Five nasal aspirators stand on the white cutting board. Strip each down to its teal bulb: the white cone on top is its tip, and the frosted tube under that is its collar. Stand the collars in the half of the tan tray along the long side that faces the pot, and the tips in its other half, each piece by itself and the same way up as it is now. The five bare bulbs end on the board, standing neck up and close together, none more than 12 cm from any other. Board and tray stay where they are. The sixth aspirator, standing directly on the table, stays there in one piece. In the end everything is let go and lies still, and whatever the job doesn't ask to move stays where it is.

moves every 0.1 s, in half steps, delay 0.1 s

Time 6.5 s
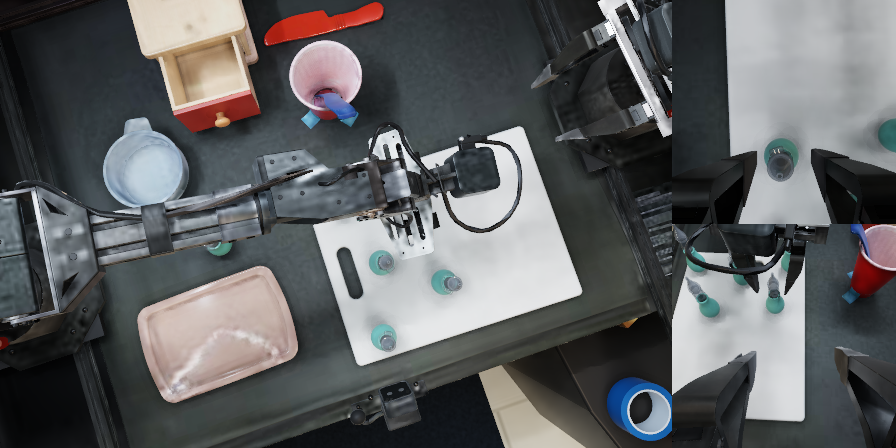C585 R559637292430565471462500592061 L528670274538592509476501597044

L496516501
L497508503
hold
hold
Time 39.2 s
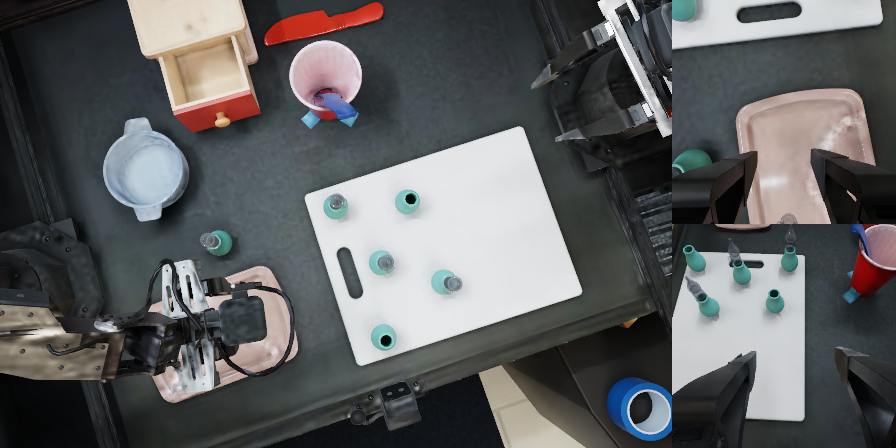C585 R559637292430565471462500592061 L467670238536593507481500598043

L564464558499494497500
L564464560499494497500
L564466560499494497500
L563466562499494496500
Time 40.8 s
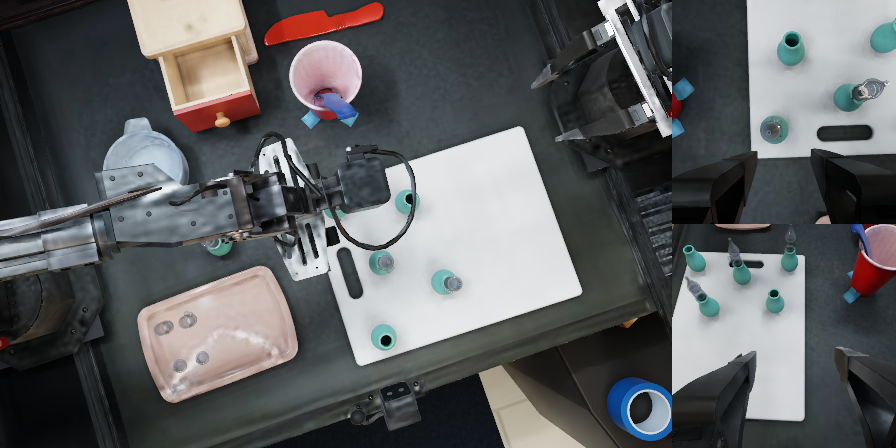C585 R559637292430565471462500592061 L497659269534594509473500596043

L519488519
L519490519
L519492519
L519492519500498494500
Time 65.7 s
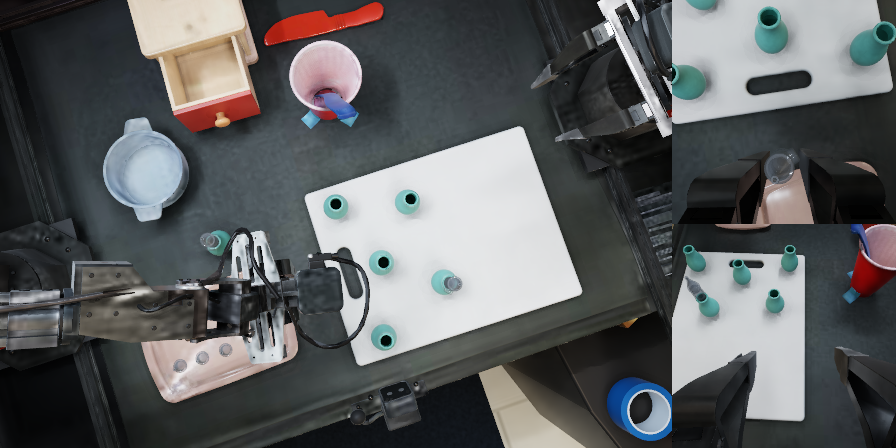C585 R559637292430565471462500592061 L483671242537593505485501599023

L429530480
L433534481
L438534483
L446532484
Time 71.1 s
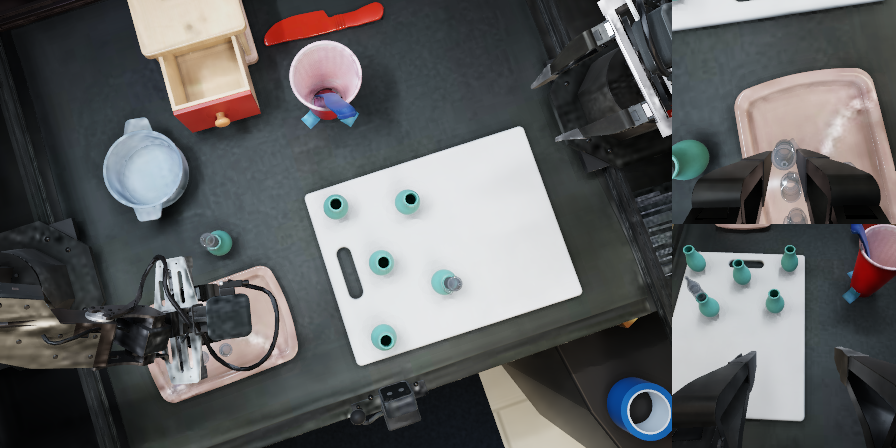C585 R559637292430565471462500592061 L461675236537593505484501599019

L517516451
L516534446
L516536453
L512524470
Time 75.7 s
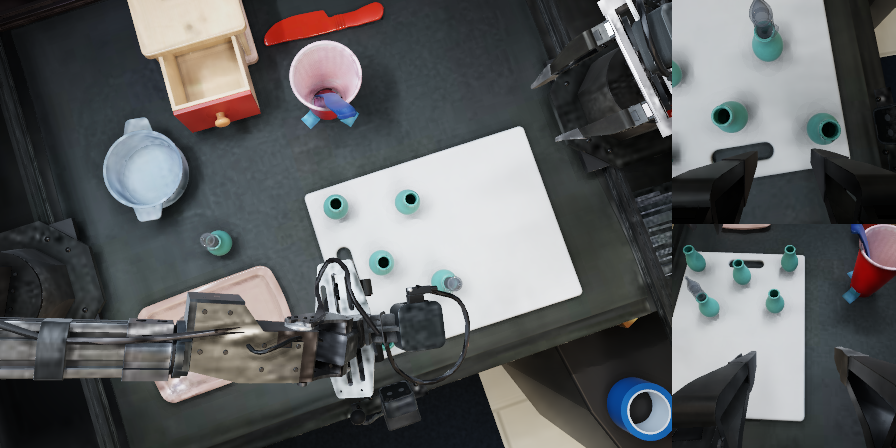C585 R559637292430565471462500592061 L514664236535594505485500599043

L586456532
L585456530
L577458527
L556462522500500494500
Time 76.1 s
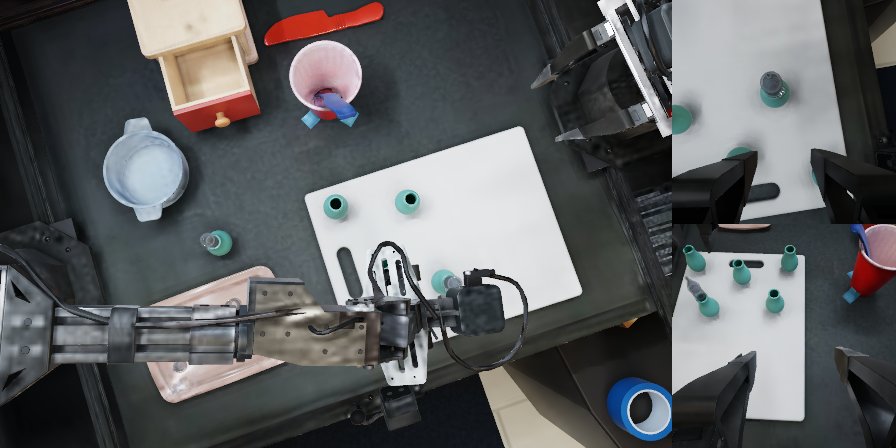C585 R559637292430565471462500592061 L527661240534594505485500599043

L547464518500500494500
L545466518500500494500
L542468519500500494500
L538466518500500494500
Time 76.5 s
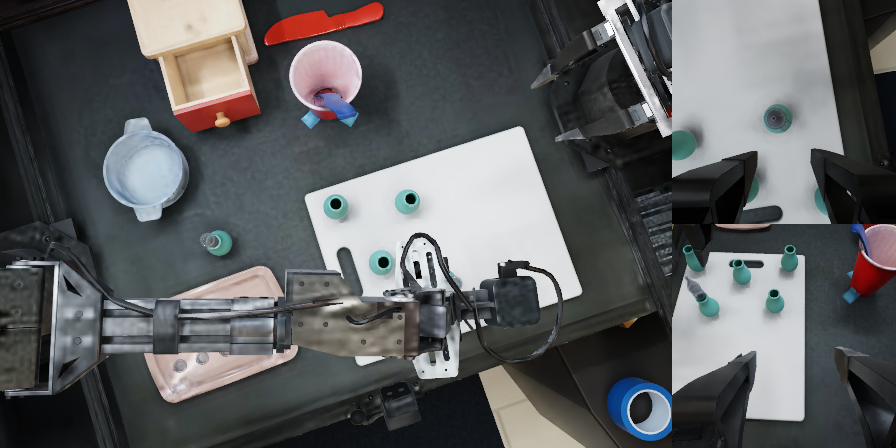C585 R559637292430565471462500592061 L534661241534594505485500599043

L533466516500500494500
L525466513501500492500
L521470514499500491500
L521472514499500491500
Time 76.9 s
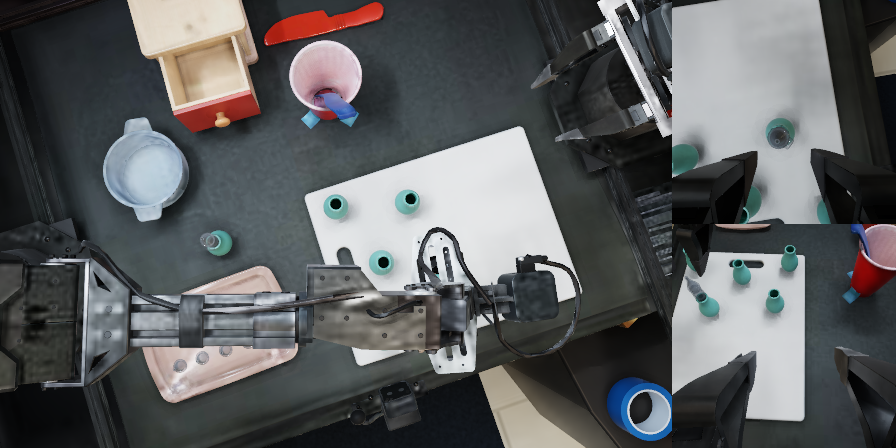C585 R559637292430565471462500592061 L537661242534594505485500599043

L523476514500500494500
L523476514500500494500
L518472510501500492500
L513468511501500492500
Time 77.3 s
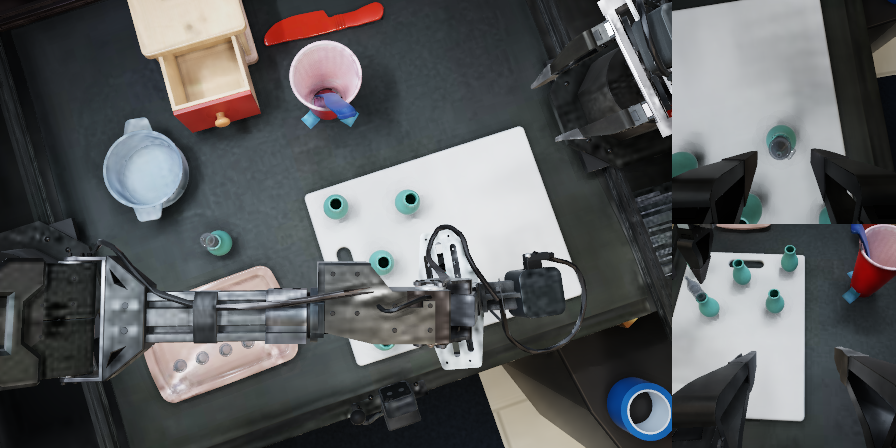C585 R559637292430565471462500592061 L539662243533594505485500599043

L512464508501500492500
L509466510501500492500
L509466510501500492500
L509466510501500492500
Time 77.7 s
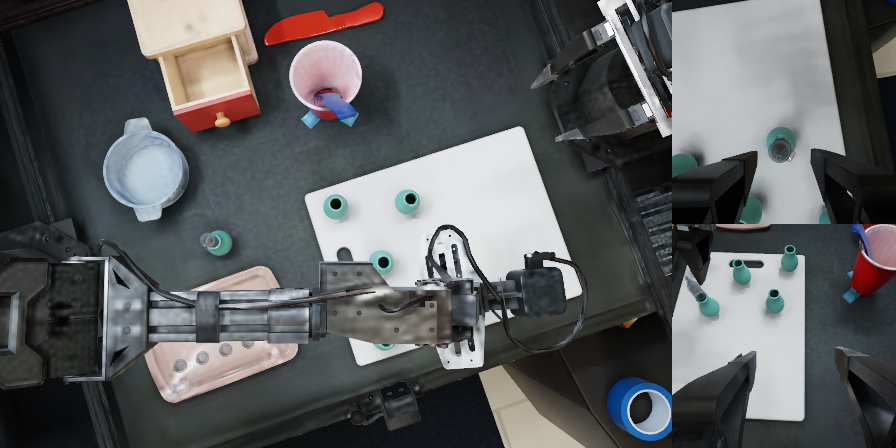C585 R559637292430565471462500592061 L539662243534594505485500599043

L507468509500500494500
L506472506
L502478501
L500486500
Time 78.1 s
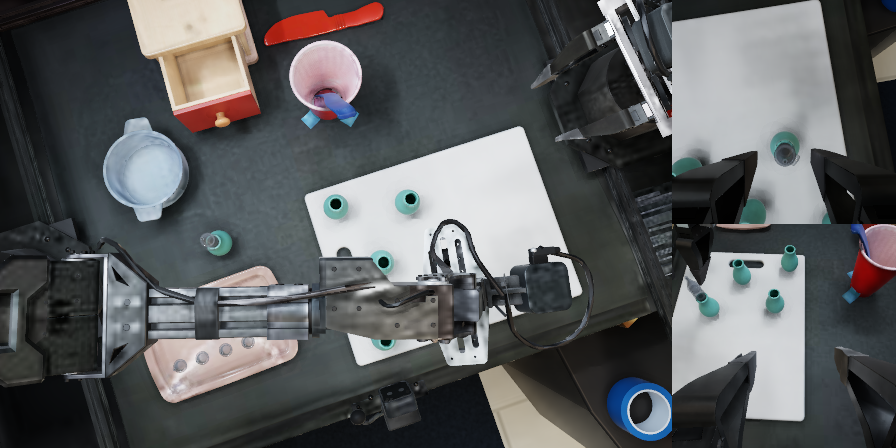C585 R559637292430565471462500592061 L540660244536593505485500599043

L501488498
L501496498
hold
hold
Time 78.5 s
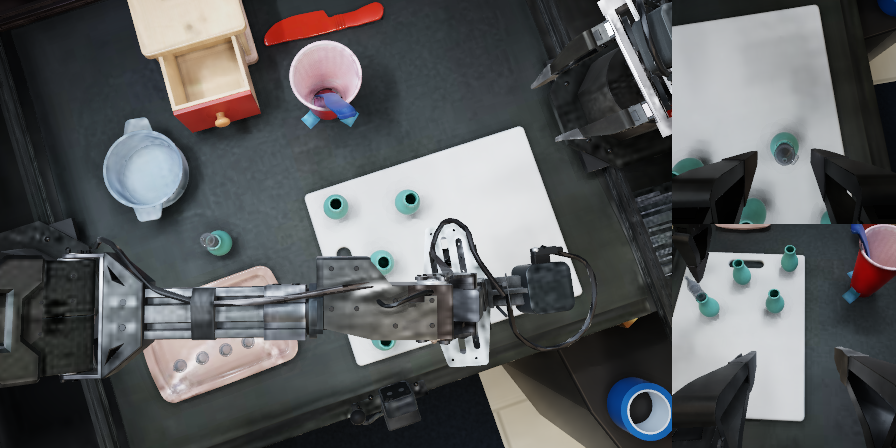C585 R559637292430565471462500592061 L540659244536593505485500599043

hold
L498518499
L501536498
L498548499
L496554499
L494548498
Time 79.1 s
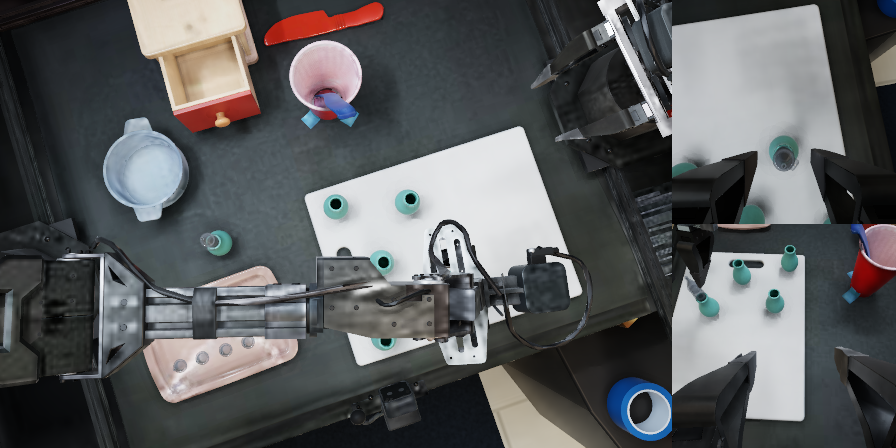C585 R559637292430565471462500592061 L541663244538592505486501599043

L496546501
L494544500
L494544500
L494544500
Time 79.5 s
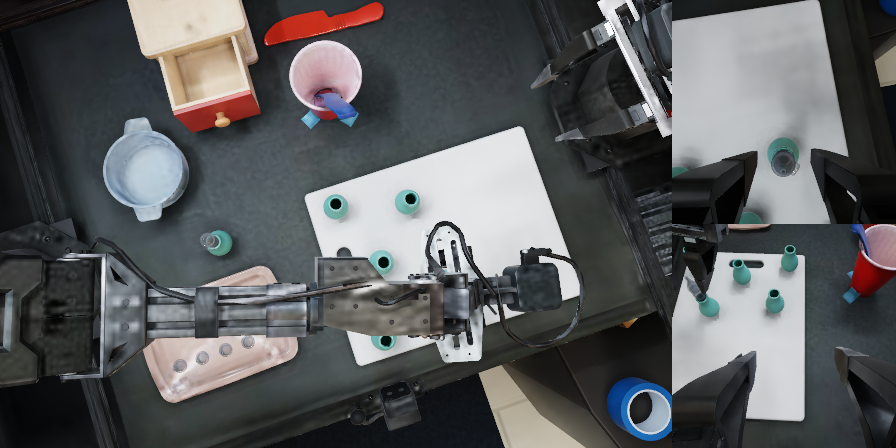C585 R559637292430565471462500592061 L541666244539592505486501599043

L494546500
L491550501
L491546501
L492542499500498506500
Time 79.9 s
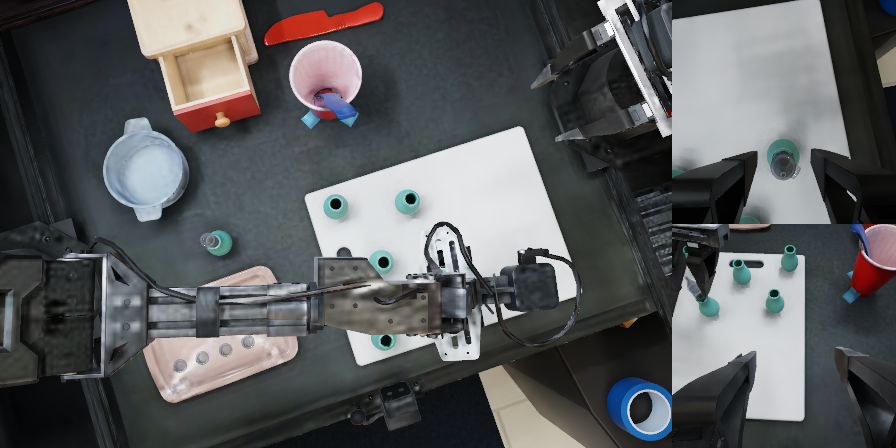C585 R559637292430565471462500592061 L541667244539592505486501599043

L492540499500498506500
L492538499500498506500
L492536499500498506500
L491536501500498506500
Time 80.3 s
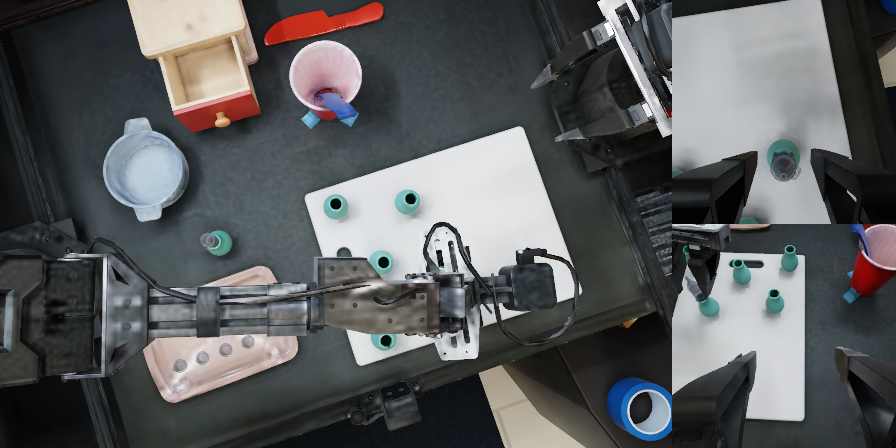C585 R559637292430565471462500592061 L541669244539592505485501599043

L494528498
L496516499
L498508499
hold
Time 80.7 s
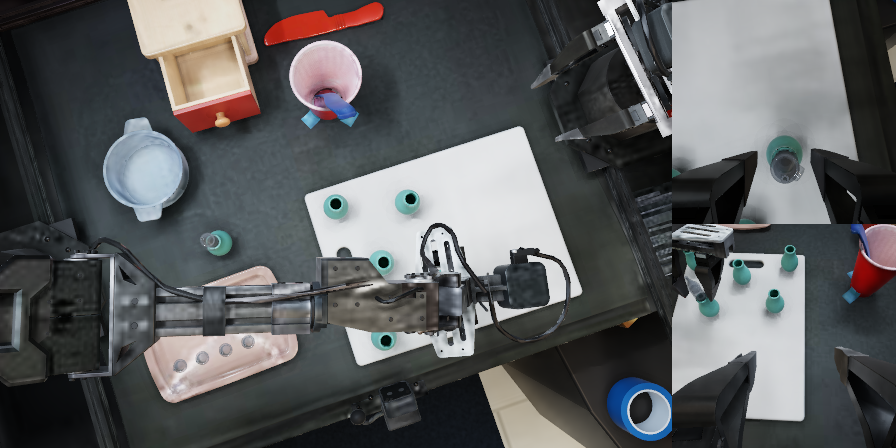C585 R559637292430565471462500592061 L540672244537593505485500599043

hold
hold
hold
L501498498500500500468
L500498500500500500468
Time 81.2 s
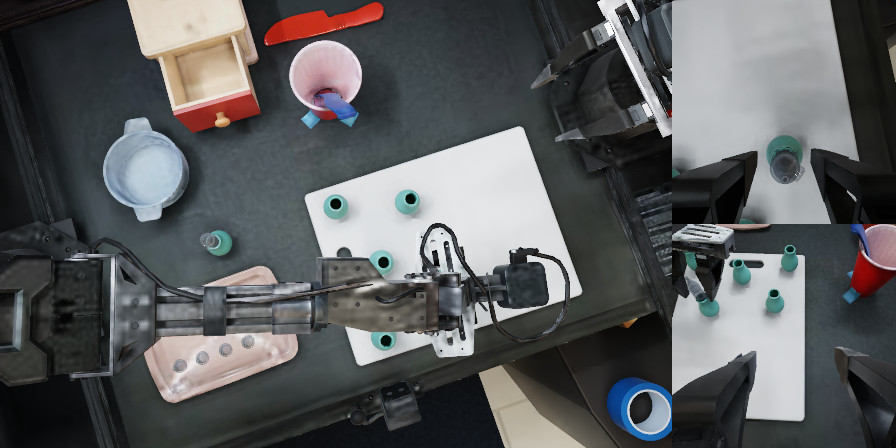C585 R559637292430565471462500592061 L540672244537593505485500599031

L500502500500500500480
L499500497500500500489
L501500498500500500489
L501498498500500500489
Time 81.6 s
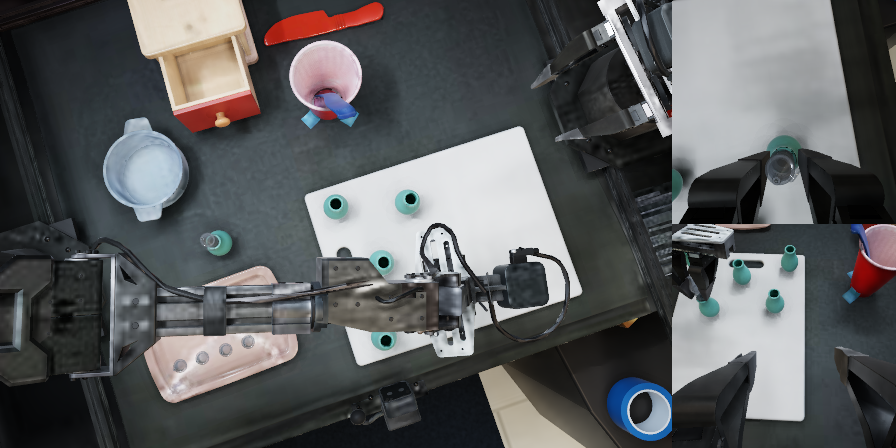C585 R559637292430565471462500592061 L540672244537593505485500599022

L500488500
L500478500
L500454500
L504430499
L484430497
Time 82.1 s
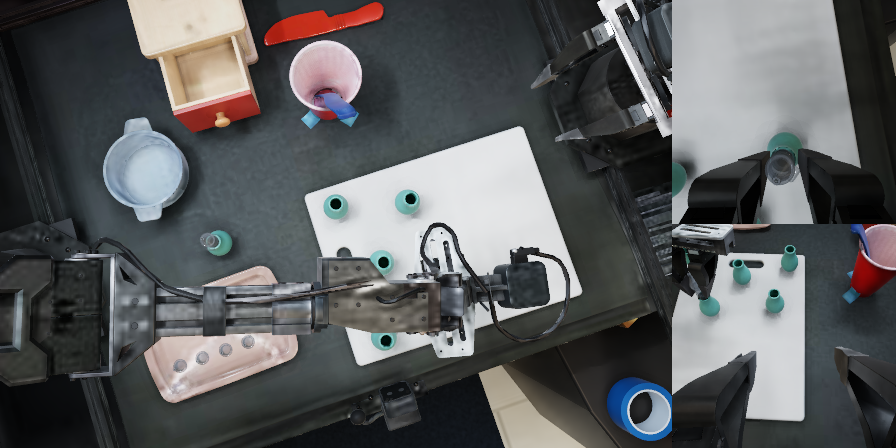C585 R559637292430565471462500592061 L539670244535594506484500599022

L463440496
L439454494
L427470491
L423476490
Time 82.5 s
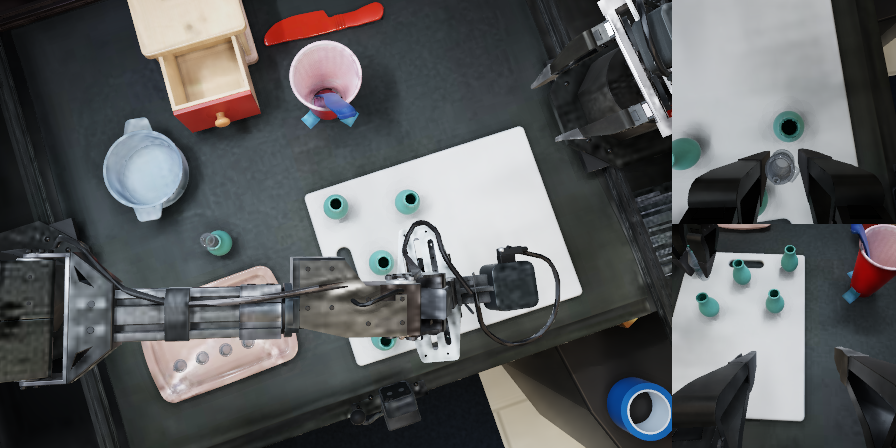C585 R559637292430565471462500592061 L530664244535593506484500599022

L423484490
L420488491
L418492493
L447494494
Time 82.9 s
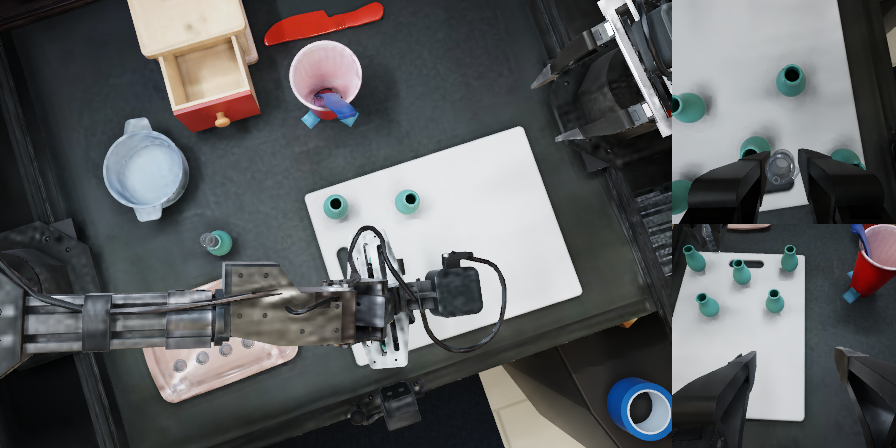C585 R559637292430565471462500592061 L518663243536593506484500599022

L447498494
L433504492
L421504490
L448502492
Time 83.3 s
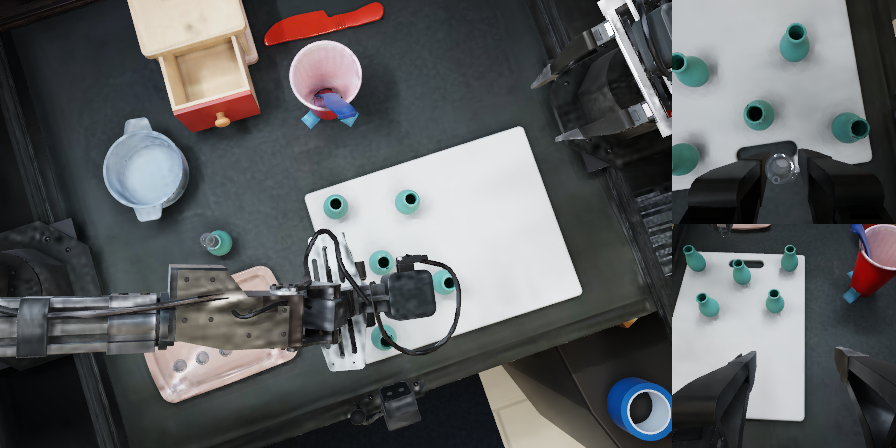C585 R559637292430565471462500592061 L505664242537593506484500599022

L447508494
L436514497
L424516495
L449512495
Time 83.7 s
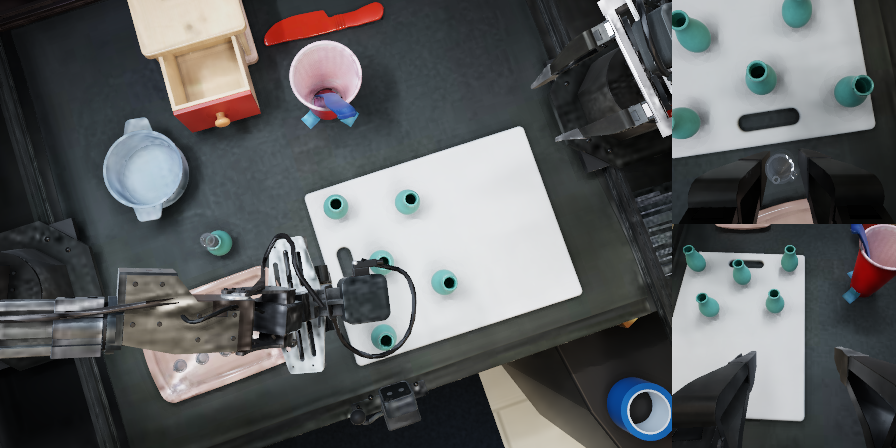C585 R559637292430565471462500592061 L494666241537593506484500599022

L449520495
L439528494
L424532493
L449522495
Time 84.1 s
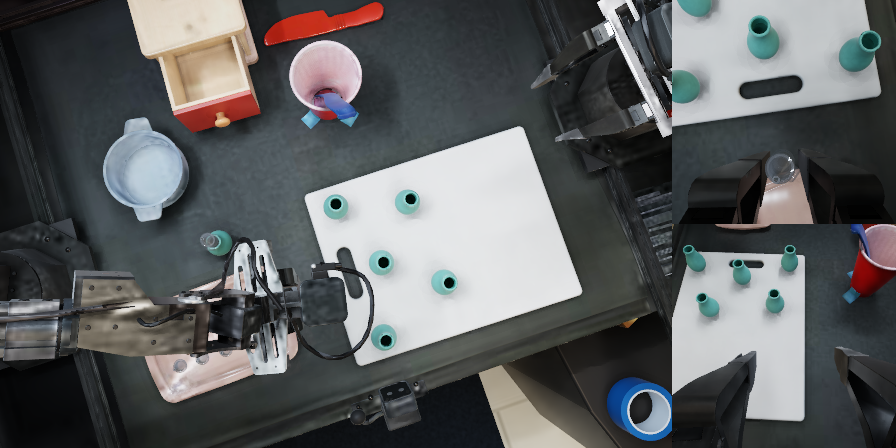C585 R559637292430565471462500592061 L484669240538593506484501599022

L453532494
L449542495
L447544494
L463534496
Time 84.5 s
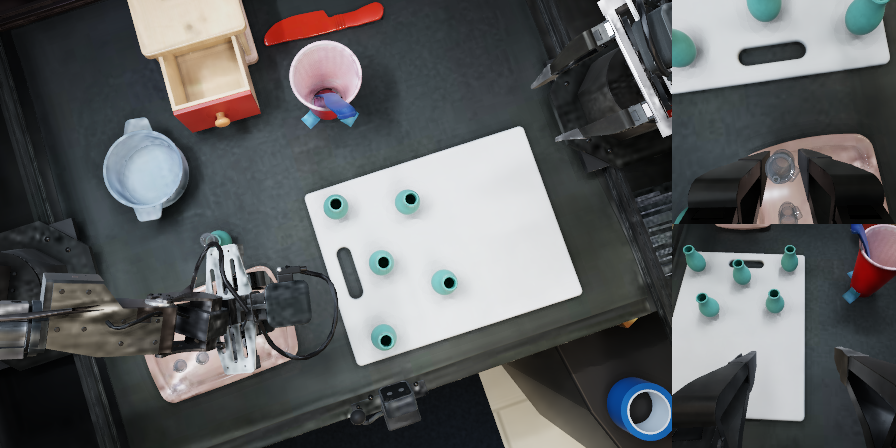C585 R559637292430565471462500592061 L476675239538592506484501599022

L474532495
L480536497
L482536498
L485534499
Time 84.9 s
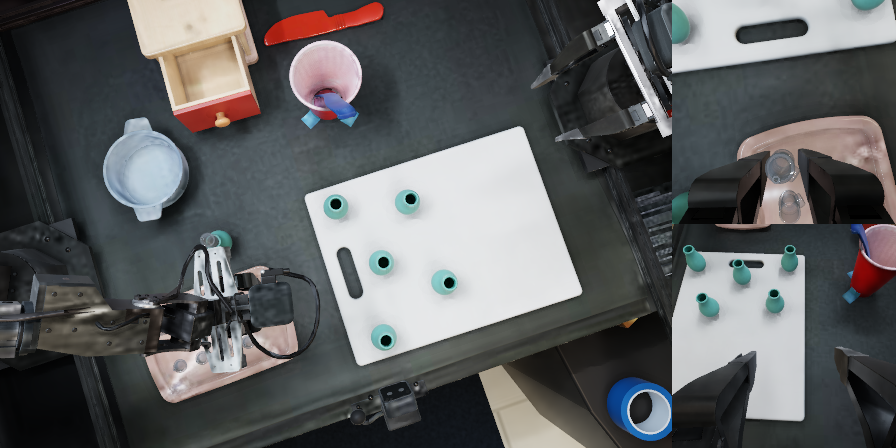C585 R559637292430565471462500592061 L473678239539592506484501599022

L485532499
L485528499
L490528499
L490530499
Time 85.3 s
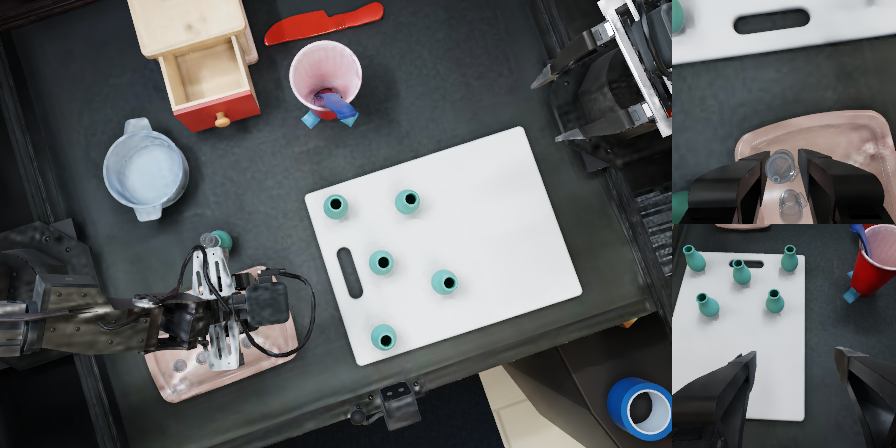C585 R559637292430565471462500592061 L472681239539592506484501599022

L489532500
L490528499
L492522499
L492518499
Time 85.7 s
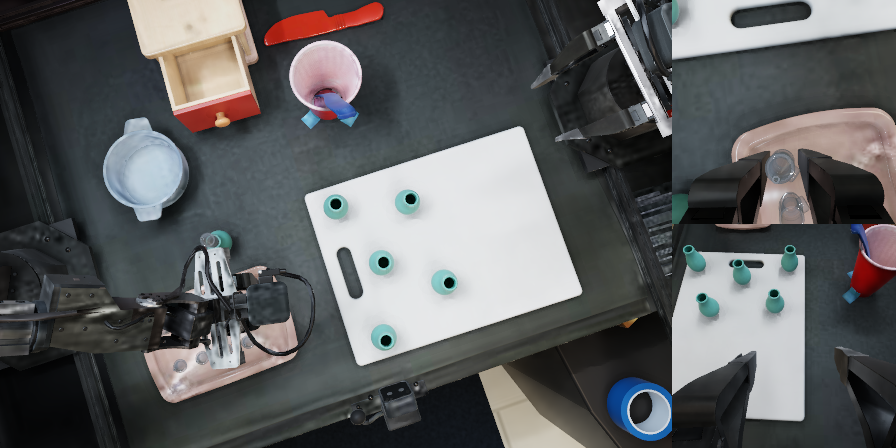C585 R559637292430565471462500592061 L472683239539592506484501599022

L492516499
L492514499
L492514499
L492512499
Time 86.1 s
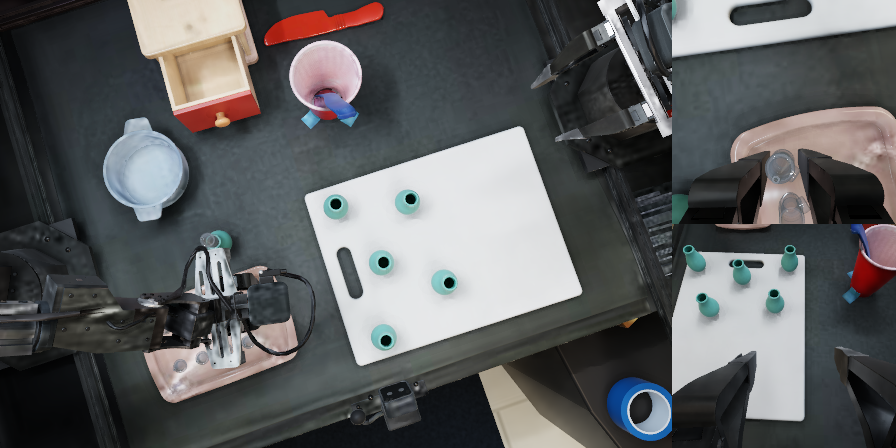C585 R559637292430565471462500592061 L471684239538592506484500599022

L496506501
L497504501
hold
hold
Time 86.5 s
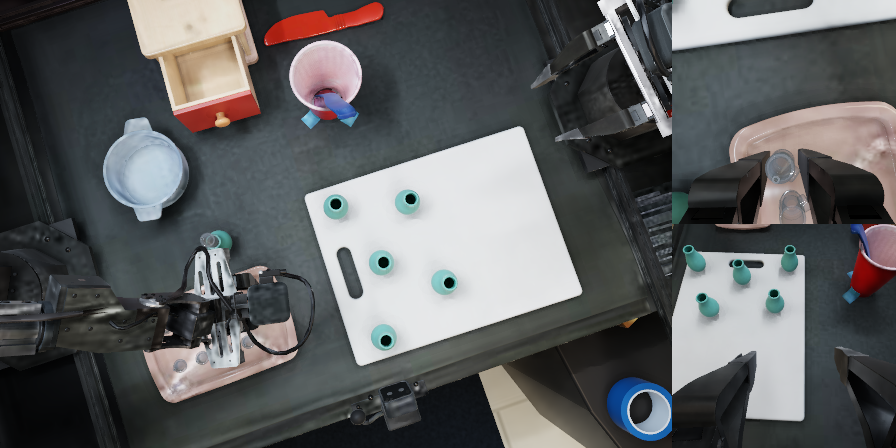C585 R559637292430565471462500592061 L471685239537593506484500599022

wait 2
L500498500500500500514
L500496500500500500513
L498478499500500500509
L494460498
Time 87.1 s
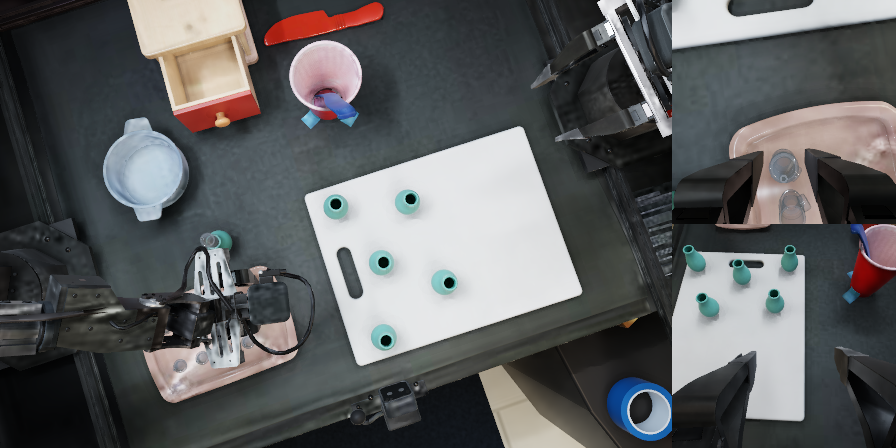C585 R559637292430565471462500592061 L470685239536593506484500599034

L498462499
L505476498
L509486499
L511488500
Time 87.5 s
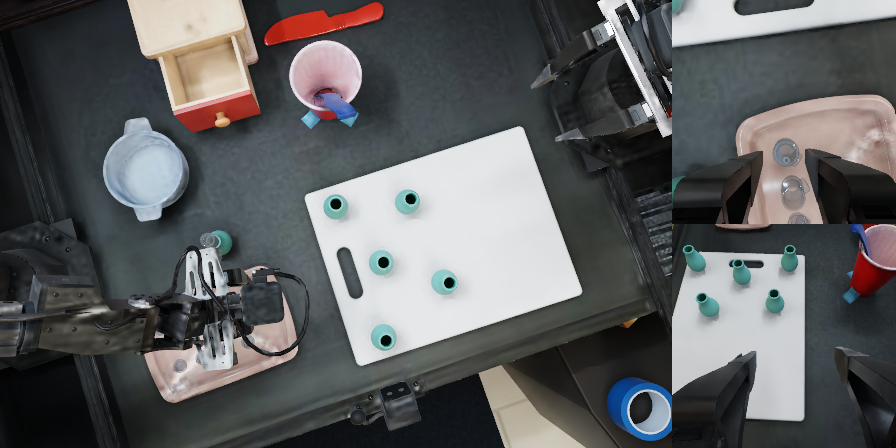C585 R559637292430565471462500592061 L468682239536593506483500599034

L509488499
L509488499
L506492500
L504496499
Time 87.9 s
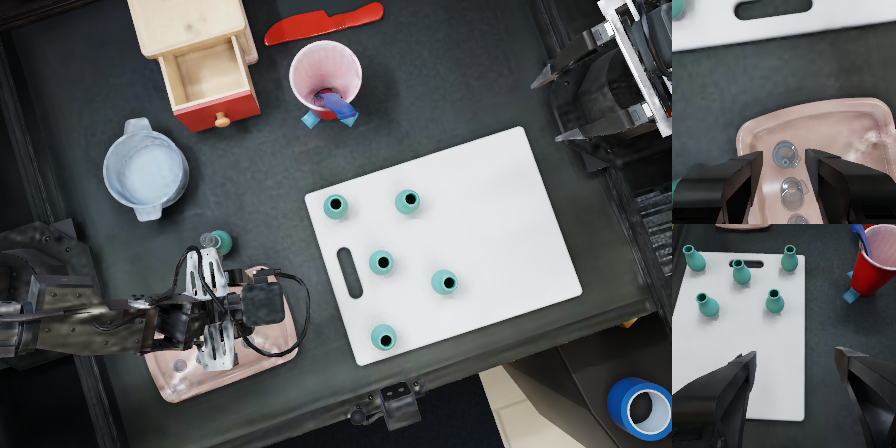C585 R559637292430565471462500592061 L469681239537593506484500599034

L504498499
hold
hold
hold
L500500500500500500477
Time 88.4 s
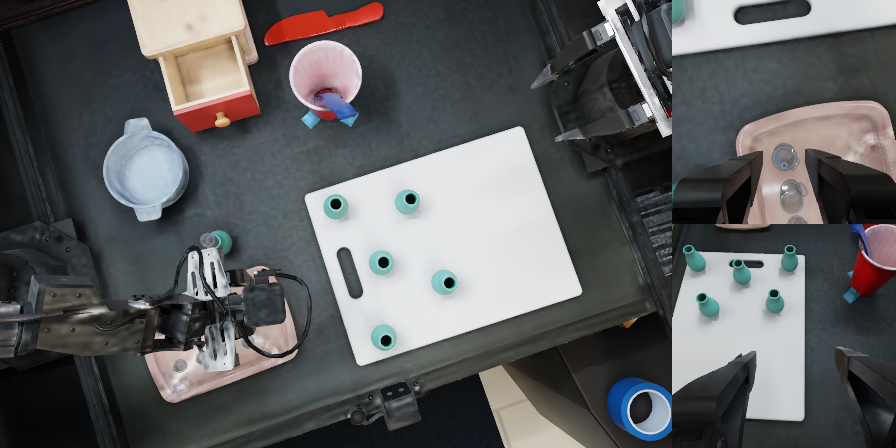C585 R559637292430565471462500592061 L470680239537593506484500599034

L500500500500502500477
L500500500500502500487
L500500500500500500493
L500500500500498500493
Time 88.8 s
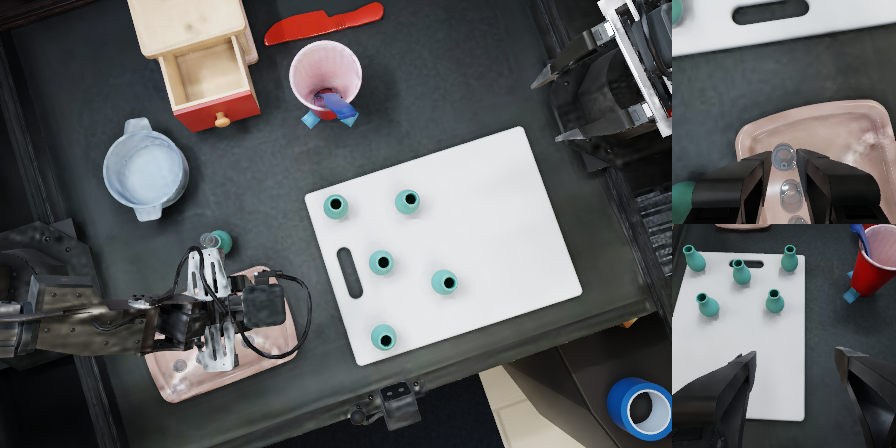C585 R559637292430565471462500592061 L470680239537593505485500599019

L500500500500500500492
L498492499
L499482502
L500472500
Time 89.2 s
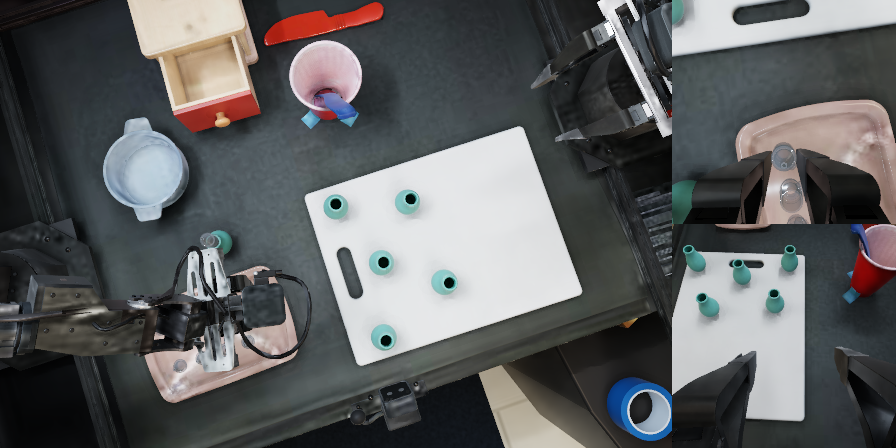C585 R559637292430565471462500592061 L470679239537593505485500599019

L500468500
L506478483
L511492468
L515516452
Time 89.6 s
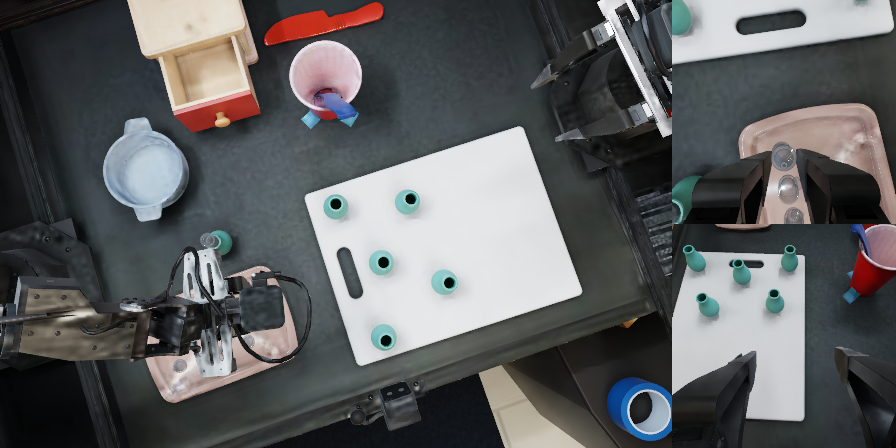C585 R559637292430565471462500592061 L471675236537593505484501599019

L516532448
L515538452
L510524470
L507526479
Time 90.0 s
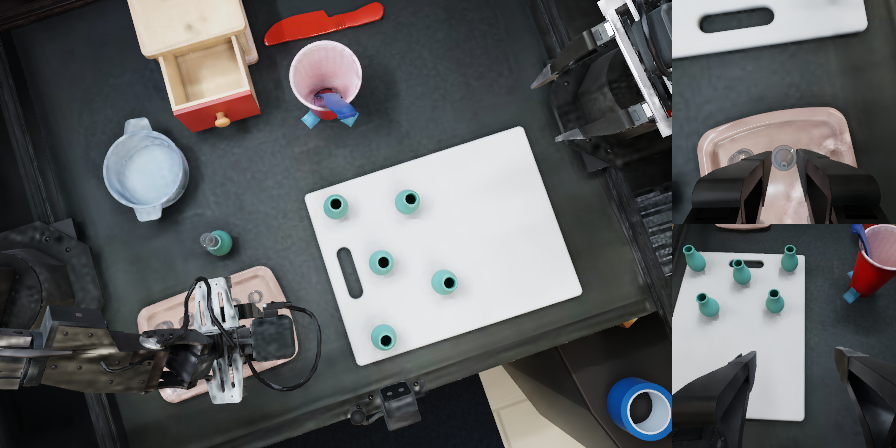C585 R559637292430565471462500592061 L473680228537593505485501599019

L505528485
L505526485
L503522486
L503520491
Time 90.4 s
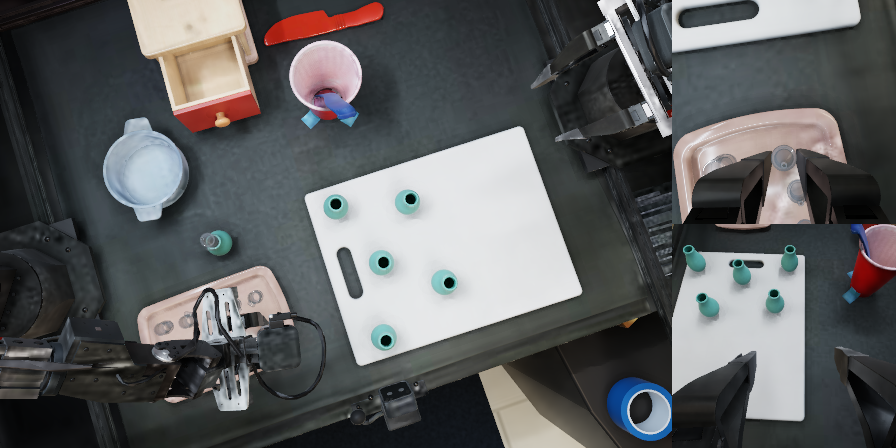C585 R559637292430565471462500592061 L474684226537593505485500599019

L503514492
L499516496
L501516498
L499520497
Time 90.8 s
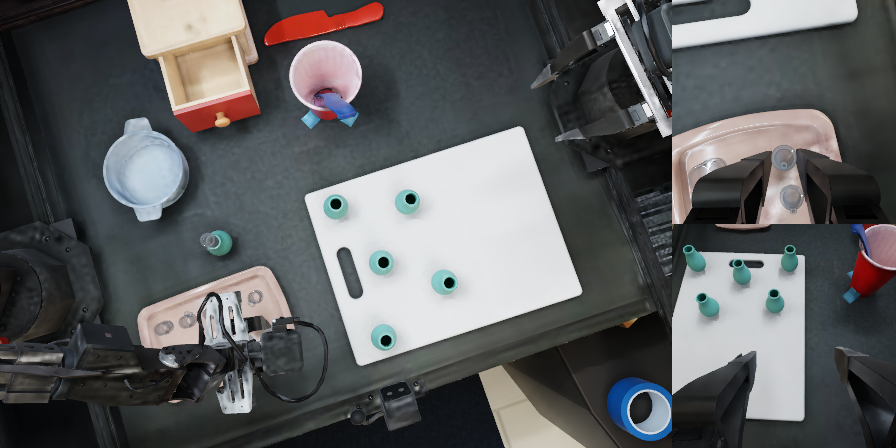C585 R559637292430565471462500592061 L475686225538593505485500599019

L498516499
L496512501
L493508502
L493508502
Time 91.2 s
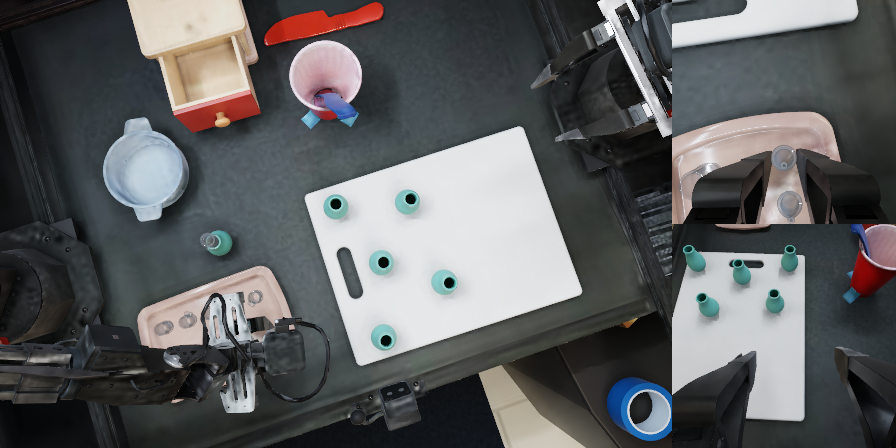C585 R559637292430565471462500592061 L475687224538592505485500599019

L493506502
L493506502
L496504501
L496504501
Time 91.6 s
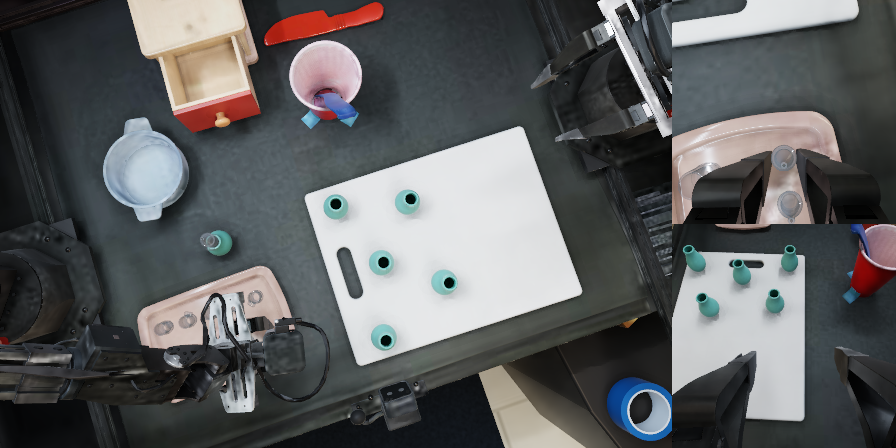C585 R559637292430565471462500592061 L475687224538592505485500599019

L496504501
hold
hold
hold
L500498500500500500525
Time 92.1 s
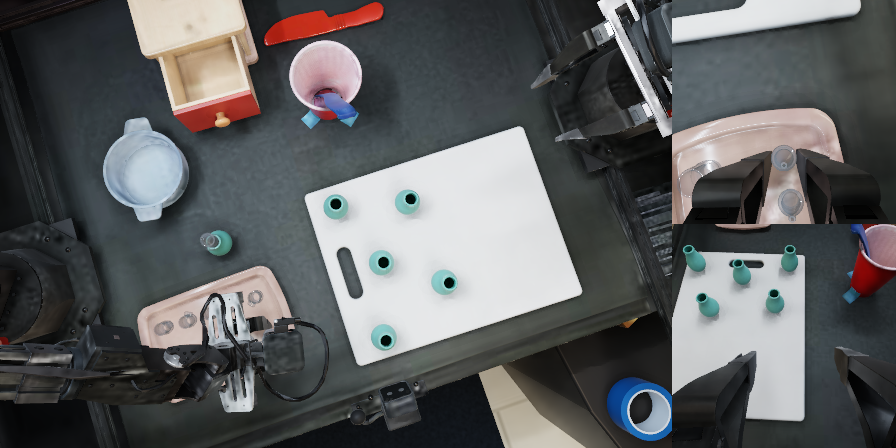C585 R559637292430565471462500592061 L475688225537593506485500599019

L499498502500500500525
L500480500500500500516
L500464500
L523450500499502497500
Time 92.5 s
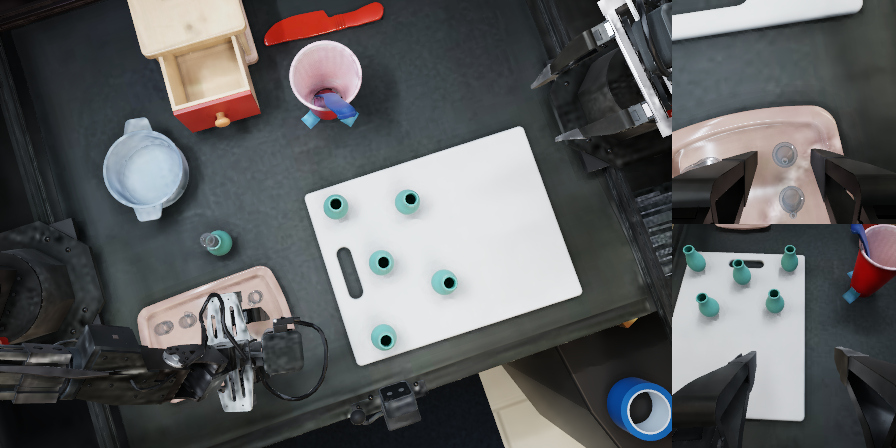C585 R559637292430565471462500592061 L473687225535593506484499599043

L548442496498506495500
L569446496499510496500
L582448503499510496500
L581456505499510497500
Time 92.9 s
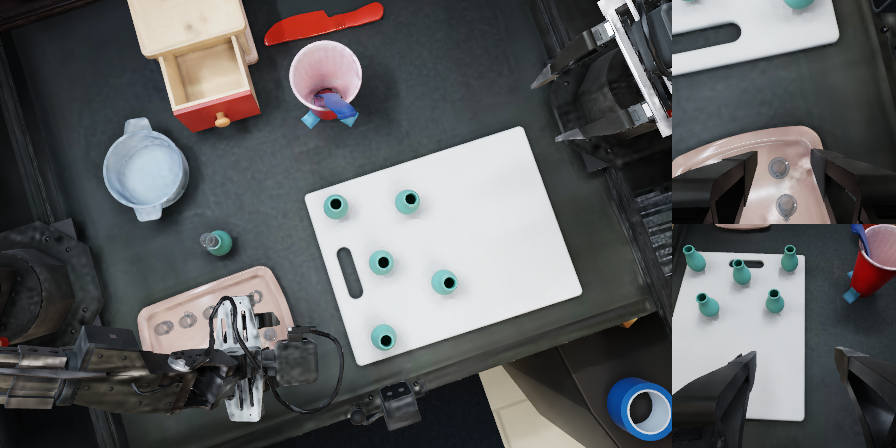C585 R559637292430565471462500592061 L482679224536593504492499600043

L583462505497508497500
L586464502497510497500
L586464502497510497500
L588466503499510497500
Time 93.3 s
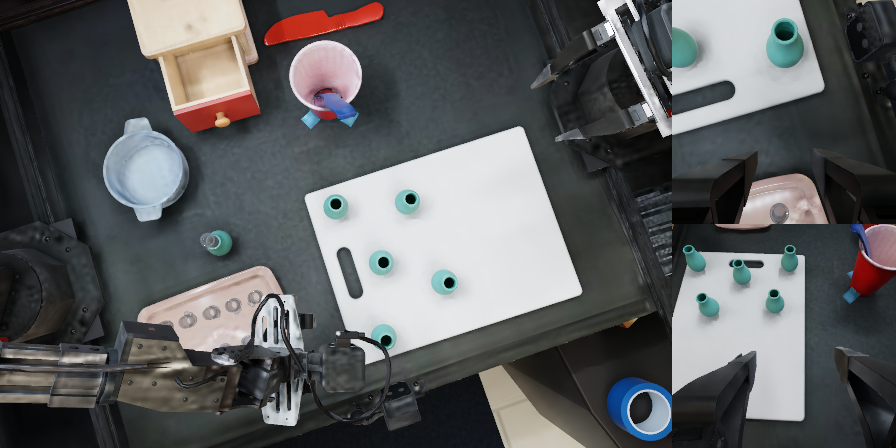C585 R559637292430565471462500592061 L495674224536593500500500600043

L585470504499510497500
L579472504498510495500
L557476505498506495500
L549482506499504496500
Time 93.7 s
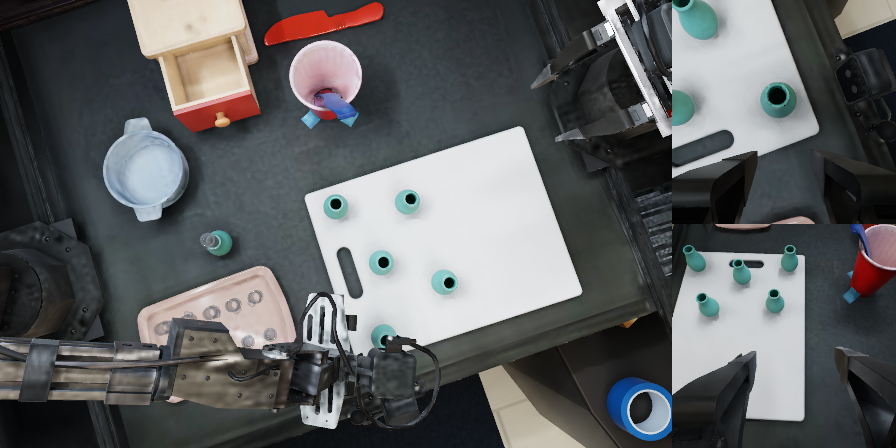C585 R559637292430565471462500592061 L505672223535594498506500600043

L547482504499506496500
L545482505498506495500
L540482507498502495500
L536482506498502495500
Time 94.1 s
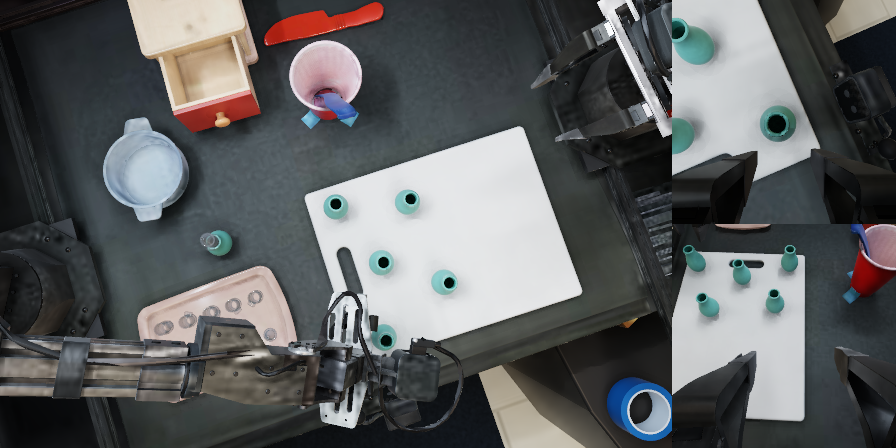C585 R559637292430565471462500592061 L511672223535594496510501600043

L530482506500502494500
L526486505500502494500
L523492506
L523492506
